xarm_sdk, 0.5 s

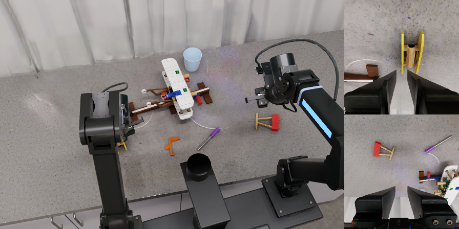R 257 -275 254, 41 -5 -91, 10 99 0, 24. L 373 192 64, 33 3 -94, -14 99 -2, 17. Camera -237 174 1146, 50 -14 -85, -28 -96 0
right.set_servo_cartesian([257.2, -274.7, 254.4, -179.8, 24.6, 174.2])
right.set_gripper_position(238)
left.set_servo_cartesian([373.3, 191.5, 64.2, -179.0, 19.6, -171.4])
left.set_gripper_position(173)

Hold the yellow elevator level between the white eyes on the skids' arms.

right.set_servo_cartesian([257.2, -274.8, 254.4, -179.8, 24.6, 174.3])
right.set_gripper_position(229)
left.set_servo_cartesian([376.7, 193.3, 65.6, -179.3, 20.3, -171.3])
left.set_gripper_position(161)
